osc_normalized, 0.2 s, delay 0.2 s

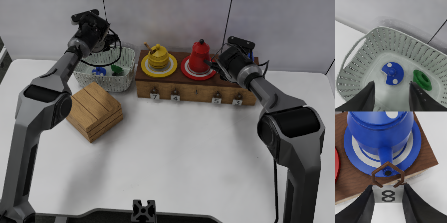R 506 -206 158, 54 -20 -82, -33 -94 1, 29. L 586 248 163, 51 26 -82, 45 -89 0, 34. Camera -205 -59 891, 61 5 -79, 9 -100 0

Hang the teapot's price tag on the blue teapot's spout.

[0.026, -0.005, -0.017, 0.000, 0.000, 0.000, 0.99, 0.000, 0.000, 0.000, 0.000, 0.000, 0.000, 0.32]
